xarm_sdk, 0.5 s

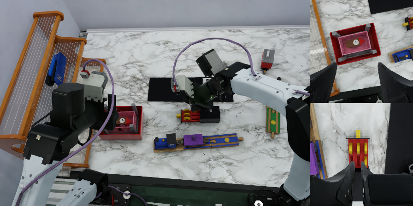R 301 -7 79, -2 63 -78, 100 6 2, 12. L 201 259 221, 75 -15 -64, -18 -98 1, 70. Camera -128 5 865, 49 14 -86, 8 -99 -12
right.set_servo_cartesian([300.5, -7.1, 78.8, 178.4, -38.8, 94.2])
right.set_gripper_position(123)
left.set_servo_cartesian([201.2, 259.3, 221.2, 179.4, -50.2, -10.1])
left.set_gripper_position(701)

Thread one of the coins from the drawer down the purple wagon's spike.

right.set_servo_cartesian([302.4, -5.0, 77.4, 178.0, -39.4, 94.4])
right.set_gripper_position(115)
left.set_servo_cartesian([201.3, 259.3, 221.2, 179.3, -50.2, -10.1])
left.set_gripper_position(702)
